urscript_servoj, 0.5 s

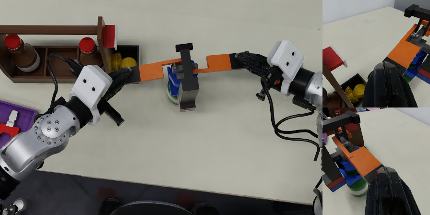R joints -58 -56 34 27 54 12 57, 389 -111 190, 41 86 -29, 90 -43 0, 0. L joints -34 71 -21 -28 -75 25 5, 338 94 190, 77 -57 -29, -59 -80 0, 0. Camera 80 3 967, 25 3 -97, 11 -99 0
servoj([-1.0080, -0.9845, 0.5956, 0.4728, 0.9338, 0.2131, 0.9922]) # right
rq_move(255) # right
servoj([-0.5957, 1.2474, -0.3587, -0.4966, -1.3099, 0.4416, 0.0831]) # left
rq_move(255) # left

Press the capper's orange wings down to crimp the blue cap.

servoj([-0.9445, -0.8934, 0.6860, 0.5503, 0.8231, 0.0835, 1.0112]) # right
servoj([-0.5618, 1.1537, -0.5239, -0.4182, -1.1200, 0.3982, 0.0068]) # left
